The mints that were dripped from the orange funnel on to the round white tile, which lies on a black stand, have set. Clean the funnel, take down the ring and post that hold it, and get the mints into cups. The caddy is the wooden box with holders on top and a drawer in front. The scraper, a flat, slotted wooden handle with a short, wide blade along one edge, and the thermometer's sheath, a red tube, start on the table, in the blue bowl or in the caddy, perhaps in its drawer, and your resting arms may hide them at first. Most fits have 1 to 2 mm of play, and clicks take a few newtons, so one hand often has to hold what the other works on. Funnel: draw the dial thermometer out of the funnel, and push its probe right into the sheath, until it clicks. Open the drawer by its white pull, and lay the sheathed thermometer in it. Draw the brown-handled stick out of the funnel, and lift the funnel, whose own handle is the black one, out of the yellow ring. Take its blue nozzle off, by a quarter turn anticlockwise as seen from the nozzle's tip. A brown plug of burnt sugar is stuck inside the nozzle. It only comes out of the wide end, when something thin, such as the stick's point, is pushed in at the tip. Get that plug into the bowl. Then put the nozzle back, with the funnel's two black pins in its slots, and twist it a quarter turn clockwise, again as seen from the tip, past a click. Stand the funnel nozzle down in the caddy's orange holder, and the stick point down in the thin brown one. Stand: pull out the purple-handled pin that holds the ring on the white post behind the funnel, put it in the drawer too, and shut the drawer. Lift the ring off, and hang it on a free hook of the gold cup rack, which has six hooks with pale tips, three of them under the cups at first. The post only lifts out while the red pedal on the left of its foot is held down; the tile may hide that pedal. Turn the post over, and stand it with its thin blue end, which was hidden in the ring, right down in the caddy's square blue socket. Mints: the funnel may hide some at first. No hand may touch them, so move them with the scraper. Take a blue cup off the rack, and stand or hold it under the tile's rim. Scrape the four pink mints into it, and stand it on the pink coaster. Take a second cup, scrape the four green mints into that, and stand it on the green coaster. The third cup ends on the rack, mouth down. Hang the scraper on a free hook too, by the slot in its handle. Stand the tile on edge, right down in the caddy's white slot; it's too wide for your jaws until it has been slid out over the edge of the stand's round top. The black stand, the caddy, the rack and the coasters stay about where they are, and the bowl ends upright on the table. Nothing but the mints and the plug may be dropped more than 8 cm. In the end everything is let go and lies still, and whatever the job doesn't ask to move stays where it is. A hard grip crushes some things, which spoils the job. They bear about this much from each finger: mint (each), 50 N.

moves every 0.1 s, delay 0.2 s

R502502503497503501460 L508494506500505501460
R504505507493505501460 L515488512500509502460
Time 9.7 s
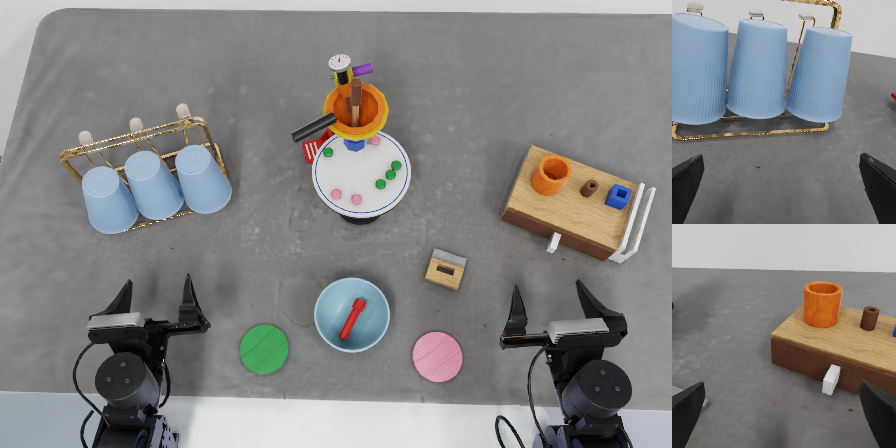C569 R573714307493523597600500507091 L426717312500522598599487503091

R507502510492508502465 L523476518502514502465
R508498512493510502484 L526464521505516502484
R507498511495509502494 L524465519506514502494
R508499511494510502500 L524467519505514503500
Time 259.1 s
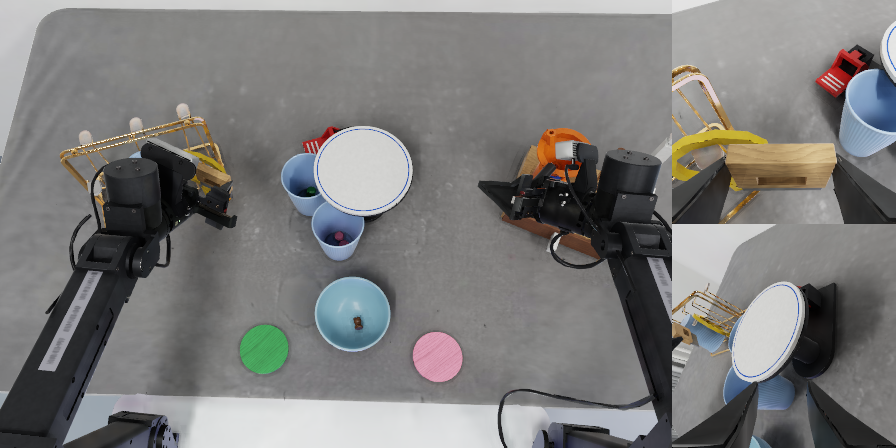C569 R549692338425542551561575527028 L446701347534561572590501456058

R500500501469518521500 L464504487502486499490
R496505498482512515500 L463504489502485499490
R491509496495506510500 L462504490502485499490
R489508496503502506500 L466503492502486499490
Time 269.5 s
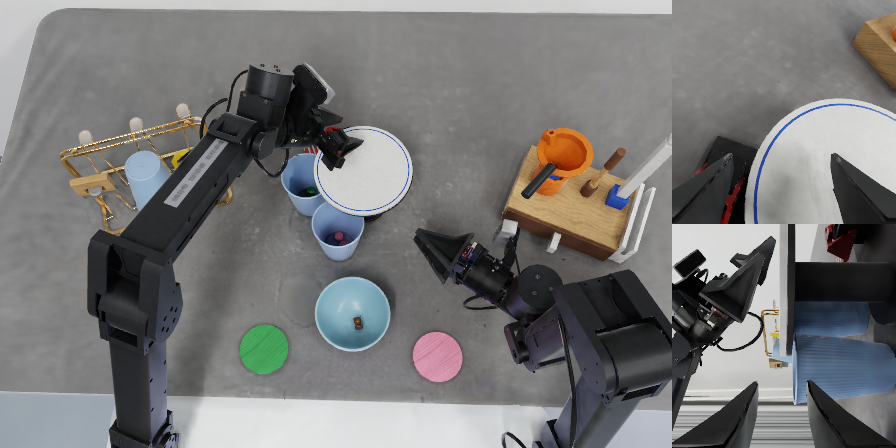C569 R526712327419498558499600502028 L501710371573561532553480417057

L502507500
L502507500
L502507500
L501506500
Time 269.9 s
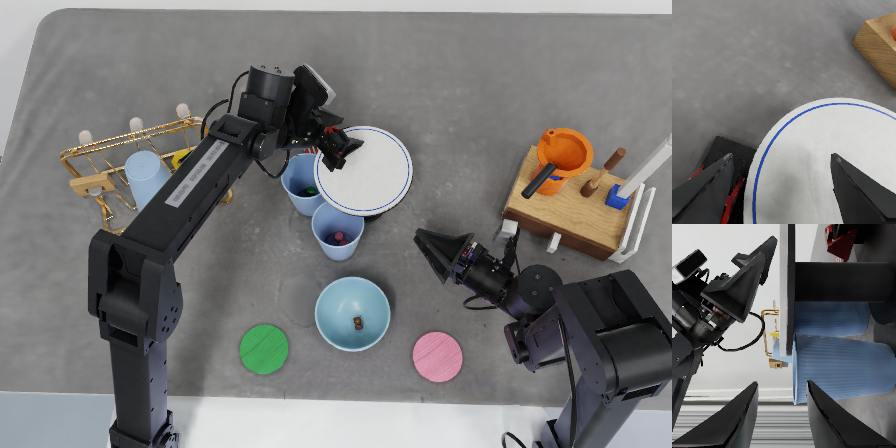C569 R526712327419498558499600502028 L502711371573561532553480417057

L500503500
hold
hold
hold
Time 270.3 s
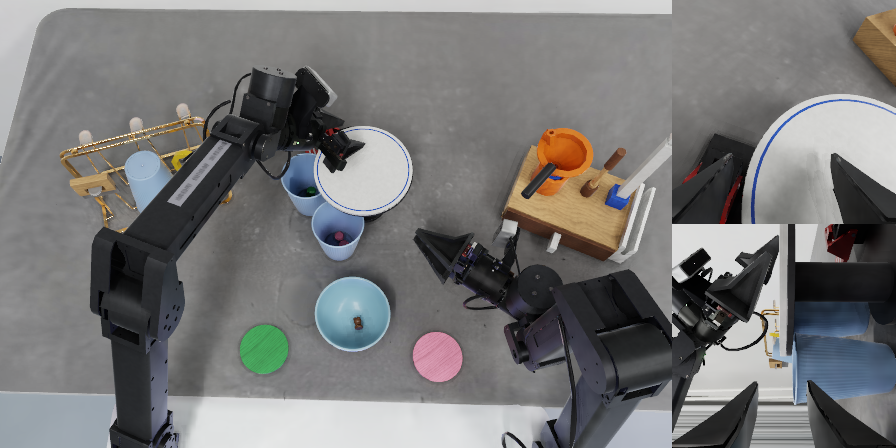C569 R526712327419498558499600502028 L502712371573561531552480417057

L502501497
L503502495
L504500494501501500500
L503496494
L503494494
L503494493
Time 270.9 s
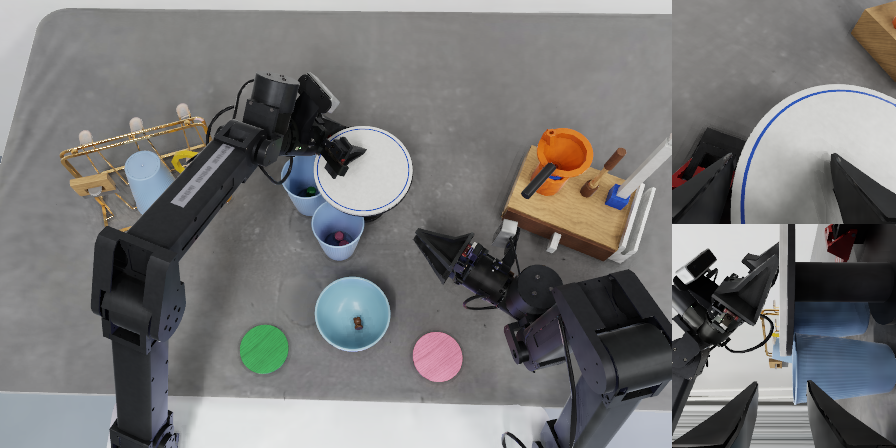C569 R526712327419498558499600502028 L503715369573562530552479417057

L502494495
L502494496
L502494496
L502494496
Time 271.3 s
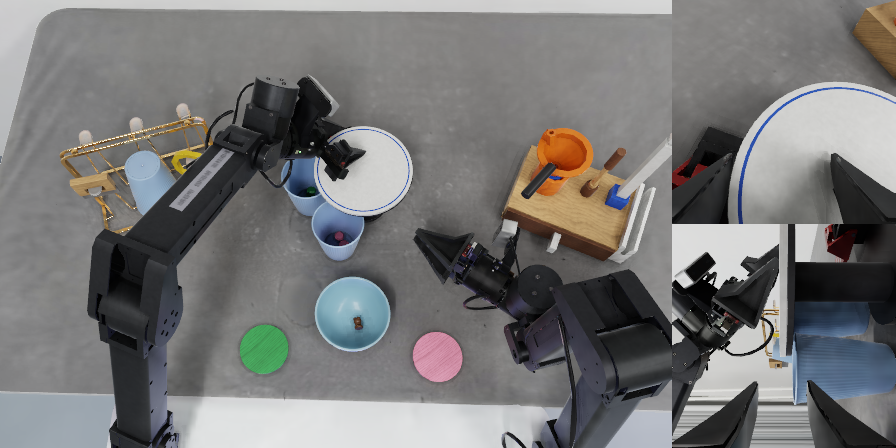C569 R526712327419498558499600502028 L502714369572561532553481417057

L502495496
L502495497
L502497497
L502497497
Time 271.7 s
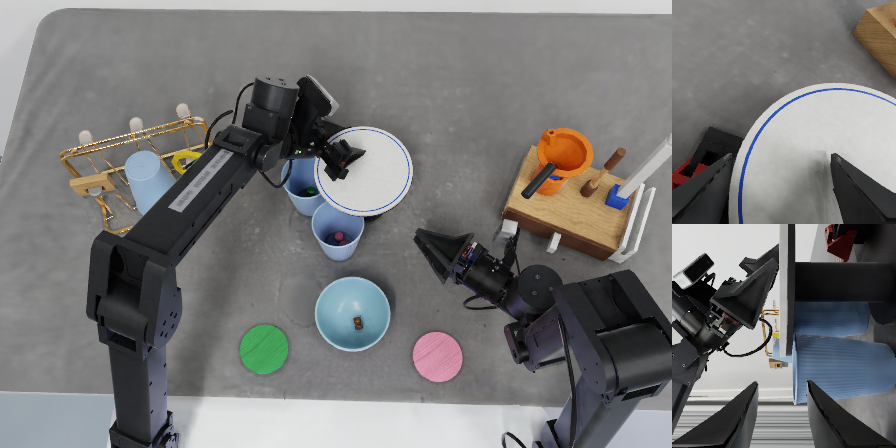C569 R526712327419498558499600502028 L502714368572562532553481418057

L503497497
L502499498
L498501503
L497502503
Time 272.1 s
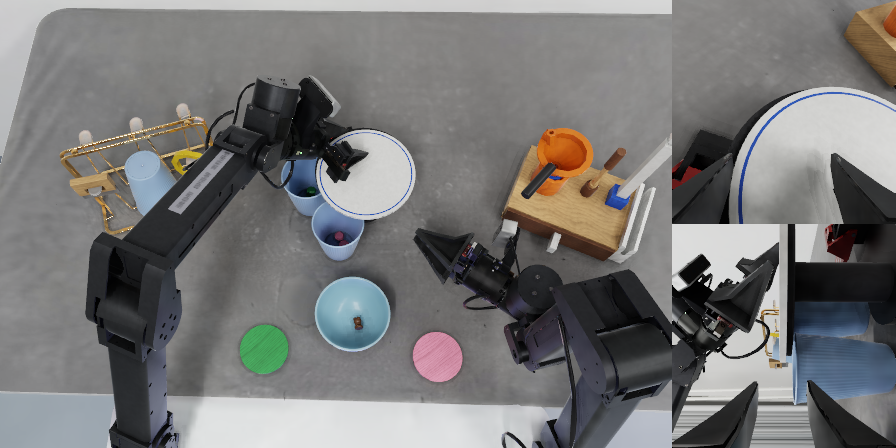C569 R526712327419498558499600502028 L504713367573561530551480417057

L498502503
L499501503
L499501502
L498501502
L499501502
L499501502
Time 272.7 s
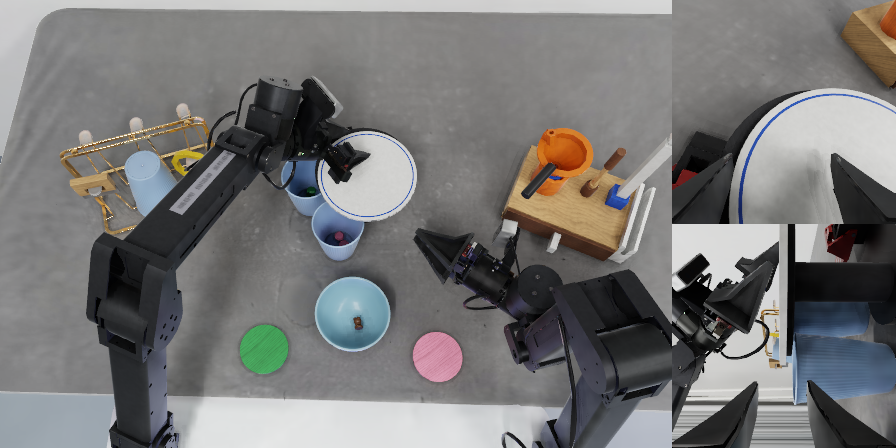C569 R526712327419498558499600502028 L504713366573561530551480416057

hold
hold
L502500495
L505500490
L504500491
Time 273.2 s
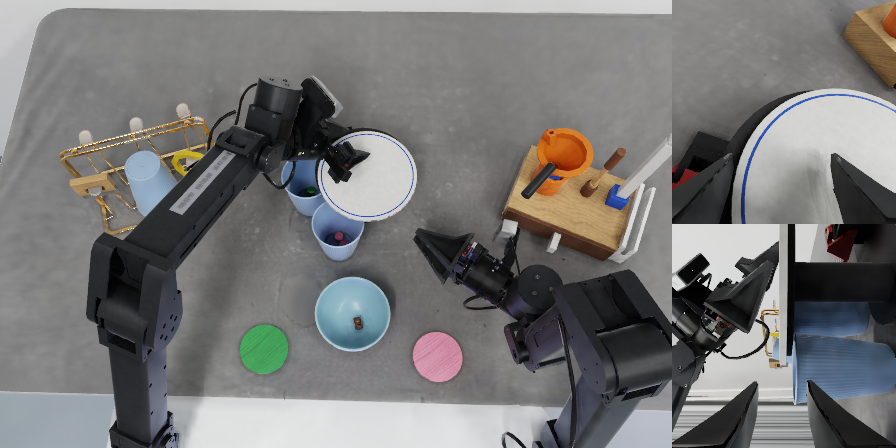C569 R526712327419498558499600502028 L504713367573561531552480417057

L504498491
L505498490
L506498488
L505498491
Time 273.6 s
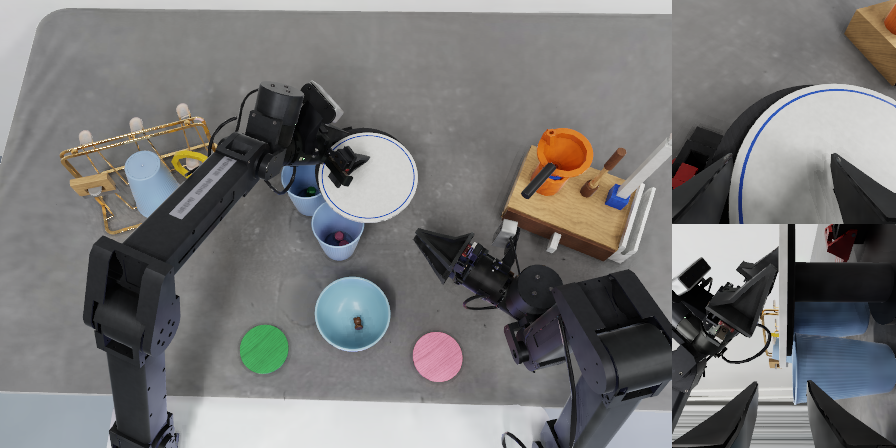C569 R526712327419498558499600502028 L504713365572561532553481417057

L504497492499500499500
L504497491
L505497490
L505498490
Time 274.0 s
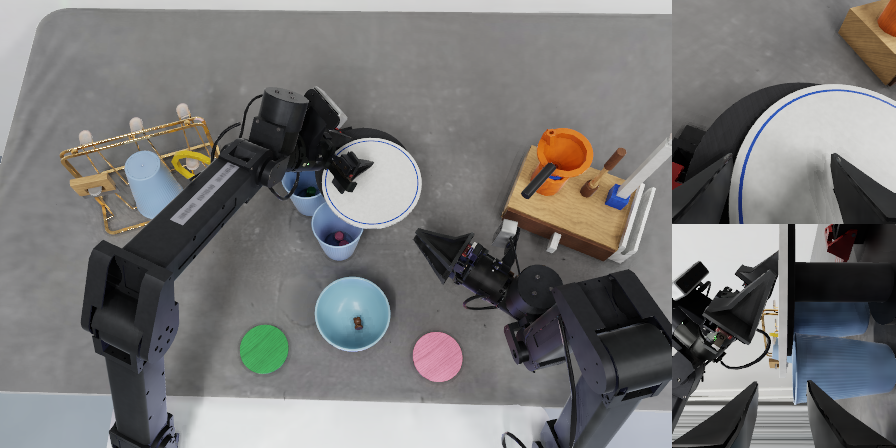C569 R526712327419498558499600502028 L505713363572561532553481417057

L503498493
L502498495
L501498496
L501498497
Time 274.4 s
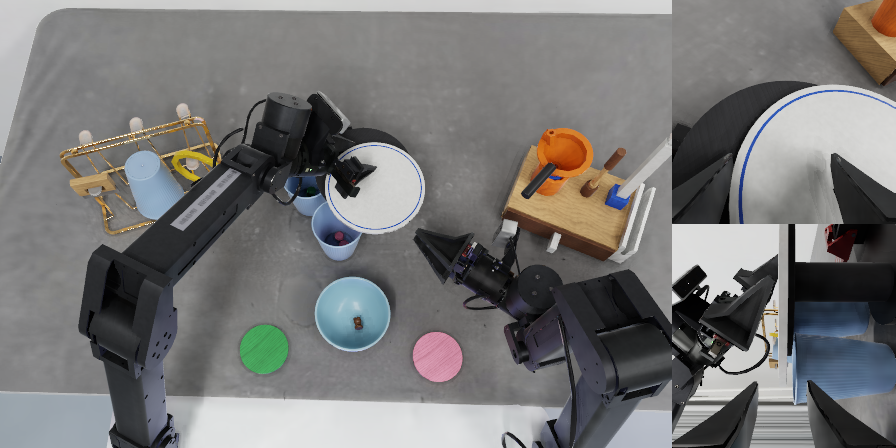C569 R526712327419498558499600502028 L506713361572561532553481418057

L502498497
L502498496
L501498497
L500499498
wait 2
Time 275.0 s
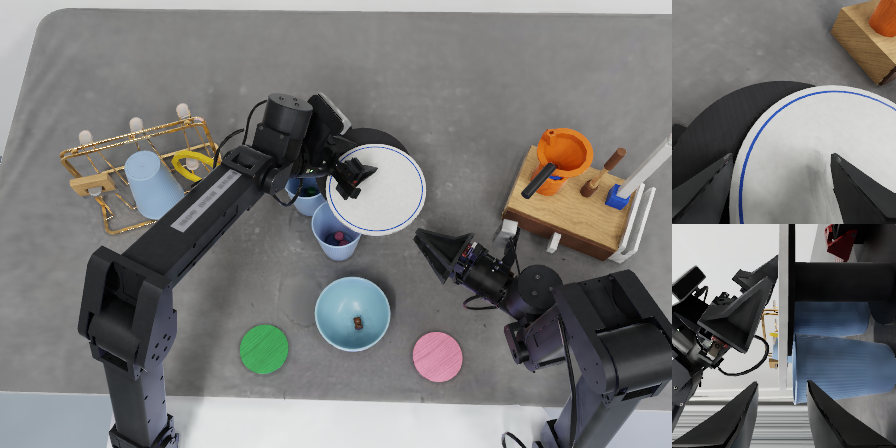C569 R526712327419498558499600502028 L507713360572561532553480417057

R502500503499499500500 L499491501
R503500505499497500500 L498482502500501501500
R504501506499495500500 L496483496502504503471
R503501505499495500500 L494492490503507505471
R502501503499497500500 L490501482504511507484
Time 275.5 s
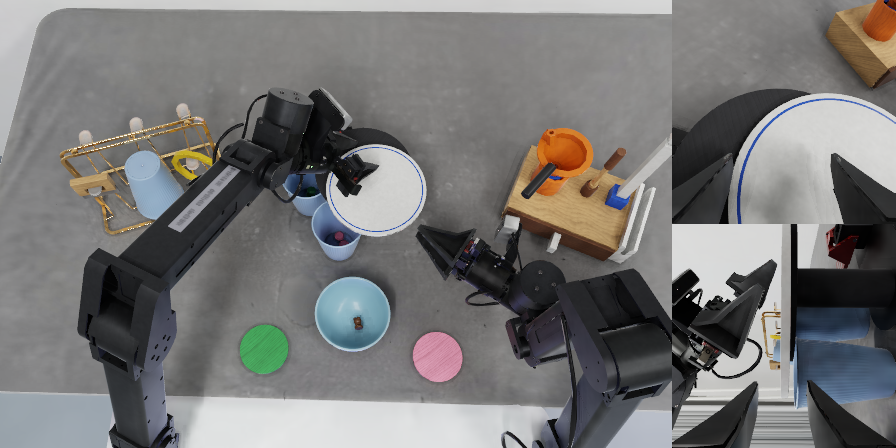C569 R527712329418498557499600502028 L507709359573561530552480417051

L488503478505515509500
L487500475506517510500
L487499473506517510500
L487497476505516509500
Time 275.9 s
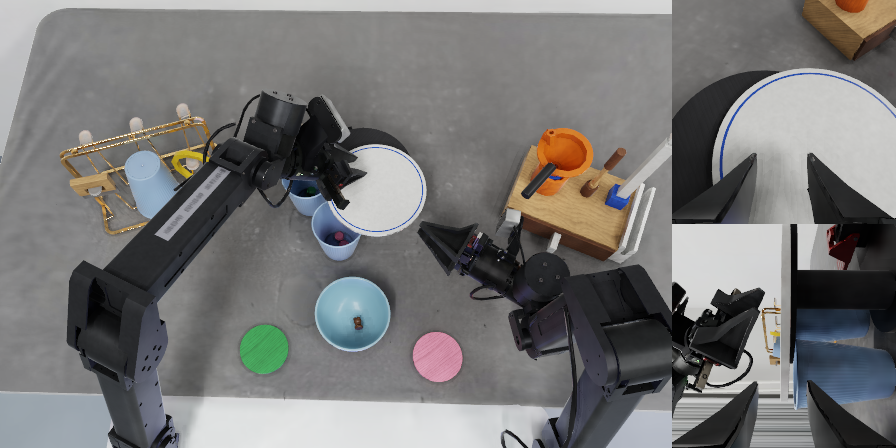C569 R528712330416498554499600502028 L504708352572566522540488409029

L488497478504514509500
L490498483504511507500
L493497487504509506500
L492498486504510507500
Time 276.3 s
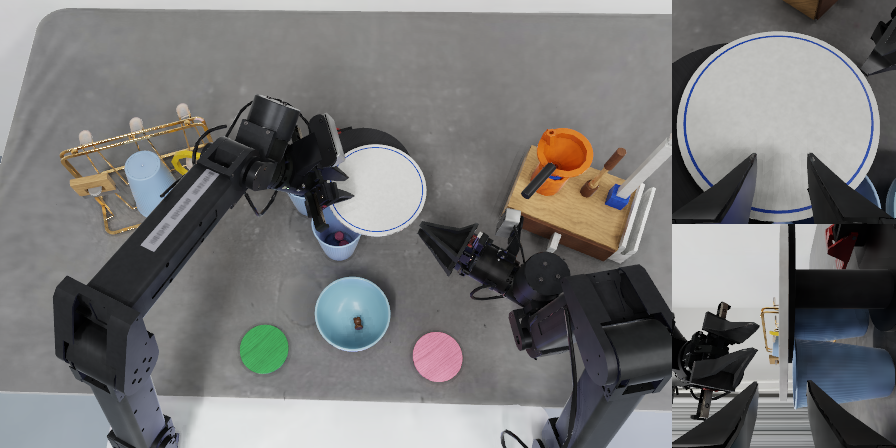C569 R528712330416499554499600501028 L499706343568572512522496403029

L489499482504512508500
L487502477505515509500
L487506476506516510500
L491507484504511508500
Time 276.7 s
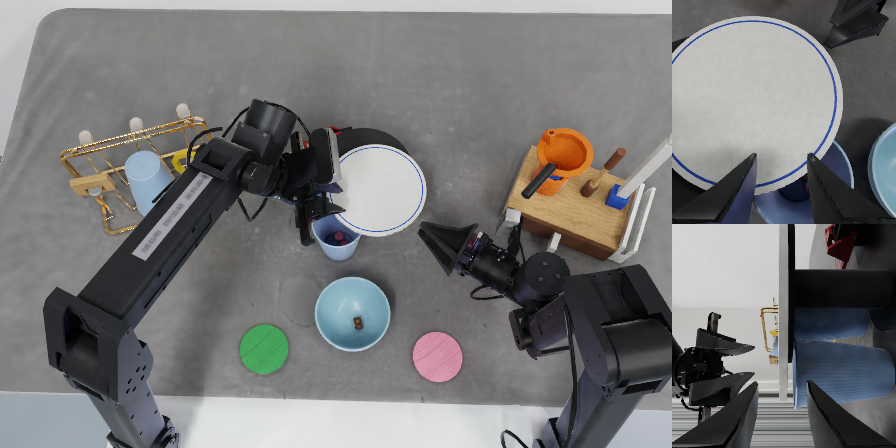C569 R528712330416499554499600501028 L496705337564577506508501400029

L492510487503508507500
L492511488503508506500
L492511488503508506500
L493510491502507505500
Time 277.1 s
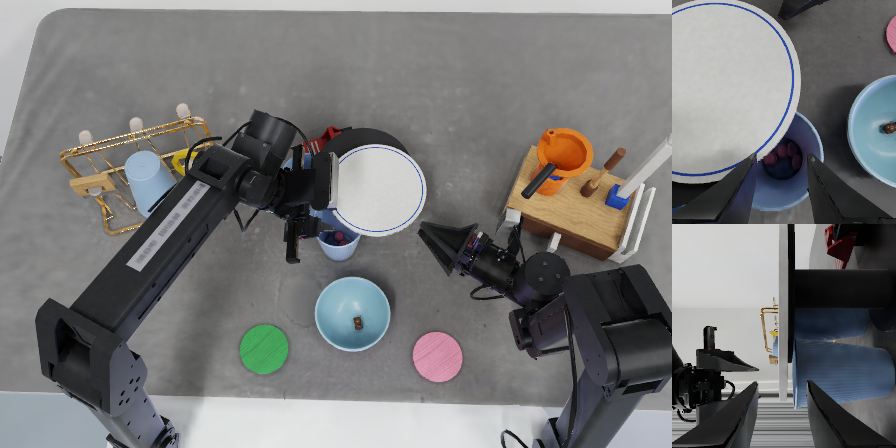C569 R528712330416499554499600501028 L493707330558582501493506400029

L495507494502504503500
L495506495501503503500
L496505496502503503500
L496507495501503503500
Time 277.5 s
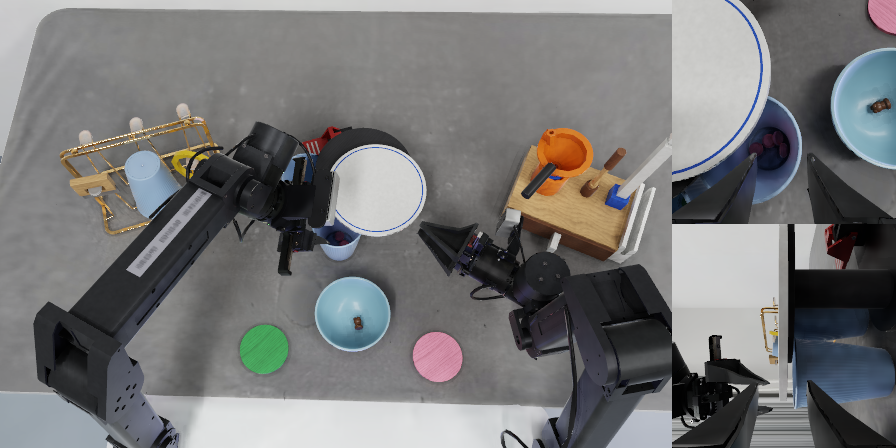C569 R528712330416499554499600501028 L492710327554584499486508401029

L496507495501504503500
L496507496502504503500
L497505497501502502500
L498502499
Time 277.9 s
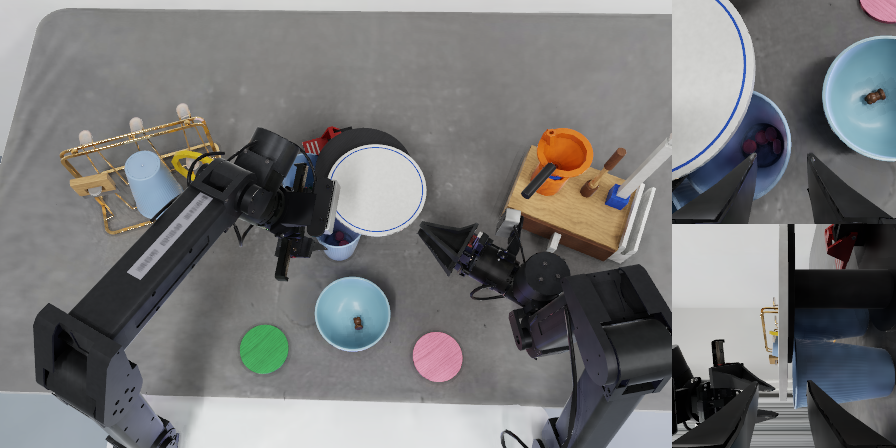C569 R528712330416499554499600501028 L491712325552585498481509402029

hold
L498501501
L498501500
hold
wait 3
